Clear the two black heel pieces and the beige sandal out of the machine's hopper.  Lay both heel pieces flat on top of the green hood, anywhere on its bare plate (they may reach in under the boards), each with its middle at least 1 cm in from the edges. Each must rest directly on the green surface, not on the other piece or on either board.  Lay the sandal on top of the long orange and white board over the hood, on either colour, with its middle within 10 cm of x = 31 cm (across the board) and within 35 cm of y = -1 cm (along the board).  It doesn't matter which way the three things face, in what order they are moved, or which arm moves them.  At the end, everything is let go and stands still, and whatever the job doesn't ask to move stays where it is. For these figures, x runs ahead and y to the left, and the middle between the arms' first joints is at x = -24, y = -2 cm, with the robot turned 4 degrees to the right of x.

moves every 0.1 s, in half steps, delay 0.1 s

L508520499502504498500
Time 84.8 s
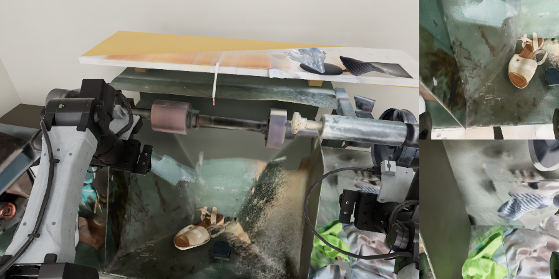C539 R586620345514555582599500484098 L453617370510587549598500480098

L514542497506506495500
L524564494509510491500
L532566495515514487500
L534554503521516486500
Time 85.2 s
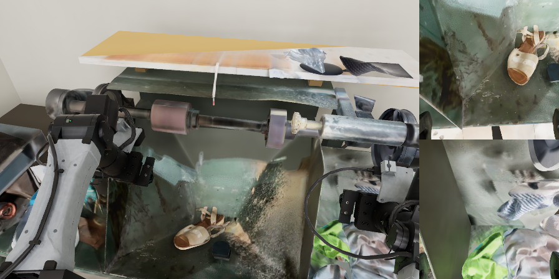C539 R586620345514555582599500484098 L454629368513587547598497479098

L537554509523518486500
L537556513525518486500
L539562512525520484500
L532534515521516488500
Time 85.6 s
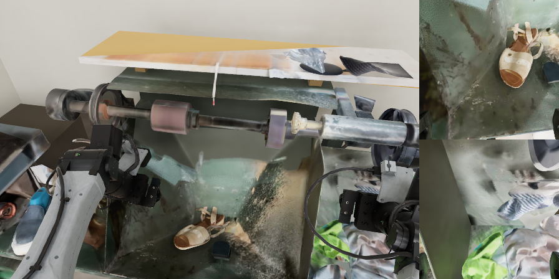C539 R586620345514555582599500484098 L458642366521584550596493473098

L530532517523516488500
L530536519525518486500
L533560509523520484500
L527538510517516488500
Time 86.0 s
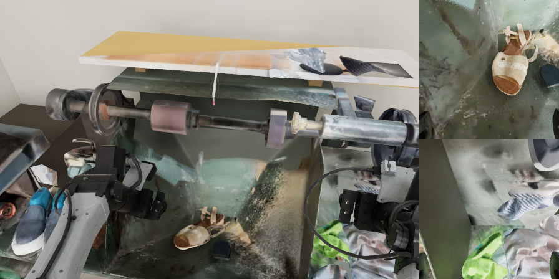C539 R586620345514555582599500484098 L462653366529580553593489466098

L524534516521516488500
L522536520525516486500
L523560514523518484500
L519538512519516486500
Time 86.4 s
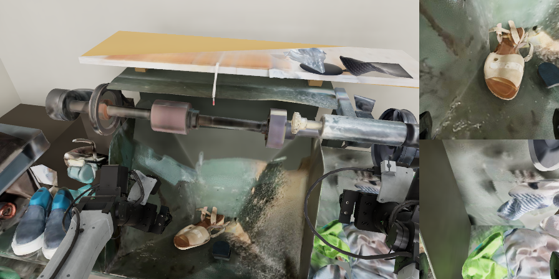C539 R586620345514555582599500484098 L464664365536576554591485461098

L522532518523516488500
L522536522527518485500
L524562516523520484500
L517542514519516488500
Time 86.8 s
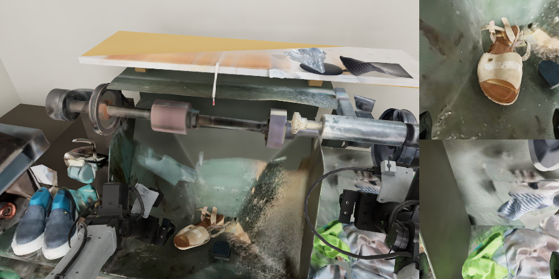C539 R586620345514555582599500484098 L466675365543571556588482455098

L520524522521514490500
L521512528525514492500
L522524520521512492500
L521526512515512493500
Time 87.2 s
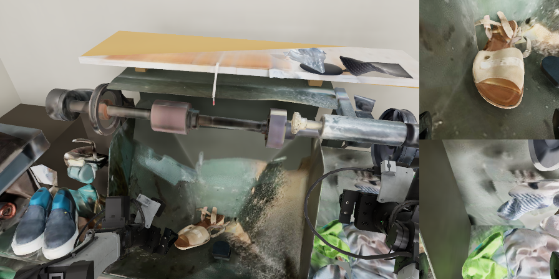C539 R586620345514555582599500484098 L468683366548567557585481451098

L520514516517510492500
L516498519516508495500
L515498515514508495500
L517498510512506495500
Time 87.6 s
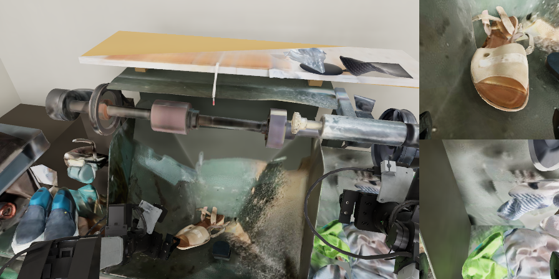C539 R586620345514555582599500484098 L469686368549564559584482449098

L516506505508506495500
L516510503504506496500
L514508505504504496500
L514508505504502496500
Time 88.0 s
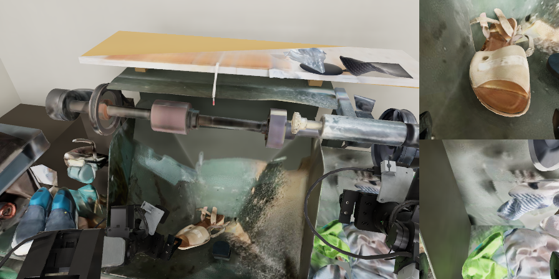C539 R586620345514555582599500484098 L470689368550563559583483447098

L512504503
L508500503
L505496506
L504498502
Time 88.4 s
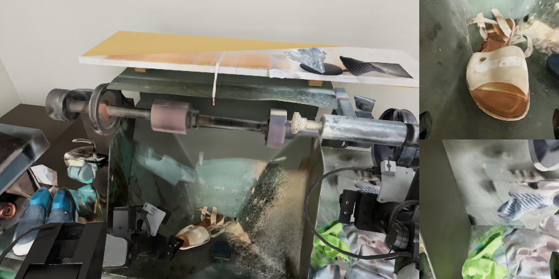C539 R586620345514555582599500484098 L471689368551562560583483446098

L502500500
hold
hold
L504502498
L504502498
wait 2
L504502498
hold
